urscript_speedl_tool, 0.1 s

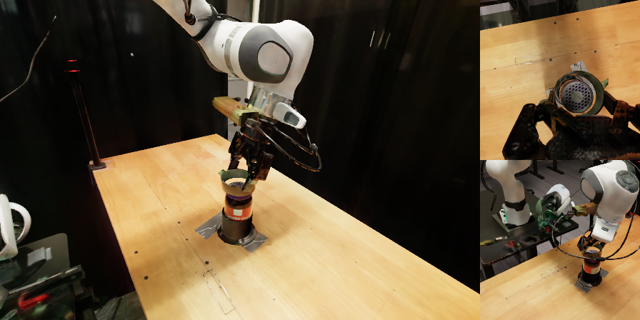R 9 310 476, -31 94 -16, -42 1 91, 84. Camera 472, 2 47 88, 100 -5 0

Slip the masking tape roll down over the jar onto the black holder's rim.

speedl(in_tool([0.003, 0.001, -0.003, 0.00, 0.00, 0.00]), a=5)
rq_move(131)
